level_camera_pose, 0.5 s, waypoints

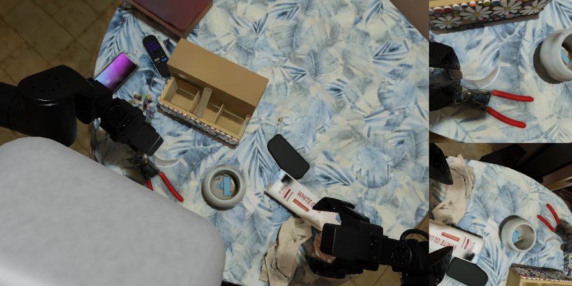R 201 734 -58, -41 91 9, 21 0 98, 92. L -174 840 156, 19 97 -15, -62 0 -78, 16. Camera 917, 0 98 18, 100 0 0
R550684235459591509521500598092 L456710289519597485438500422016

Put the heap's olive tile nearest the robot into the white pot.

L436716300523597489456501410015
